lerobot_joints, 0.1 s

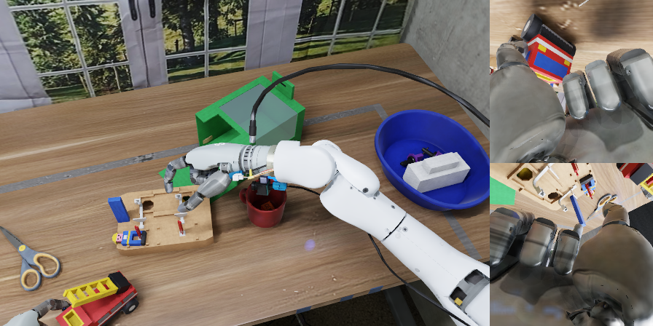R joints -41 -28 -27 -107 -21 -2 38, 507 62 159, -17 59 -79, -96 -27 1, 40, tips -60 -137 234, -56 -186 236, -23 -142 136, -2 -144 133, 17 -151 126. L joints 107 44 -18 -114 16 -10 -4, 359 298 42, 13 -52 -84, 91 41 -11, 52, tips -83 133 221, -85 198 222, -45 148 126, -24 150 123, -4 157 116. Camera 39 67 852, 59 -17 -79, -28 -96 0
{"right_j1.pos": -41.3, "right_j2.pos": -28.2, "right_j3.pos": -27.5, "right_j4.pos": -106.6, "right_j5.pos": -21.2, "right_j6.pos": -2.1, "right_j7.pos": 37.9, "right_grip.pos": 42, "right_thumb_x.pos": -59.9, "right_thumb_y.pos": -136.8, "right_thumb_z.pos": 234.3, "right_index_x.pos": -55.7, "right_index_y.pos": -186.3, "right_index_z.pos": 235.7, "right_middle_x.pos": -23.1, "right_middle_y.pos": -142.5, "right_middle_z.pos": 136.3, "right_ring_x.pos": -2.1, "right_ring_y.pos": -144.0, "right_ring_z.pos": 133.0, "right_little_x.pos": 17.2, "right_little_y.pos": -150.7, "right_little_z.pos": 125.6, "left_j1.pos": 107.0, "left_j2.pos": 43.6, "left_j3.pos": -18.1, "left_j4.pos": -114.3, "left_j5.pos": 16.2, "left_j6.pos": -10.4, "left_j7.pos": -4.5, "left_grip.pos": 54, "left_thumb_x.pos": -82.8, "left_thumb_y.pos": 133.0, "left_thumb_z.pos": 220.9, "left_index_x.pos": -84.8, "left_index_y.pos": 198.3, "left_index_z.pos": 222.1, "left_middle_x.pos": -45.0, "left_middle_y.pos": 148.2, "left_middle_z.pos": 125.8, "left_ring_x.pos": -23.9, "left_ring_y.pos": 150.2, "left_ring_z.pos": 123.3, "left_little_x.pos": -4.4, "left_little_y.pos": 157.1, "left_little_z.pos": 116.0}

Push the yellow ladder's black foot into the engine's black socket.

{"right_j1.pos": -36.8, "right_j2.pos": -31.1, "right_j3.pos": -27.3, "right_j4.pos": -104.6, "right_j5.pos": -21.6, "right_j6.pos": -0.6, "right_j7.pos": 40.3, "right_grip.pos": 45, "right_thumb_x.pos": -59.5, "right_thumb_y.pos": -137.6, "right_thumb_z.pos": 234.2, "right_index_x.pos": -55.5, "right_index_y.pos": -185.7, "right_index_z.pos": 235.6, "right_middle_x.pos": -23.1, "right_middle_y.pos": -142.5, "right_middle_z.pos": 136.2, "right_ring_x.pos": -2.1, "right_ring_y.pos": -144.0, "right_ring_z.pos": 133.0, "right_little_x.pos": 17.2, "right_little_y.pos": -150.7, "right_little_z.pos": 125.6, "left_j1.pos": 110.2, "left_j2.pos": 38.9, "left_j3.pos": -18.2, "left_j4.pos": -120.1, "left_j5.pos": 18.5, "left_j6.pos": -3.4, "left_j7.pos": -1.5, "left_grip.pos": 6, "left_thumb_x.pos": -82.9, "left_thumb_y.pos": 132.3, "left_thumb_z.pos": 221.0, "left_index_x.pos": -84.7, "left_index_y.pos": 198.1, "left_index_z.pos": 222.1, "left_middle_x.pos": -45.0, "left_middle_y.pos": 148.2, "left_middle_z.pos": 125.8, "left_ring_x.pos": -23.9, "left_ring_y.pos": 150.3, "left_ring_z.pos": 123.1, "left_little_x.pos": -4.4, "left_little_y.pos": 157.1, "left_little_z.pos": 116.0}
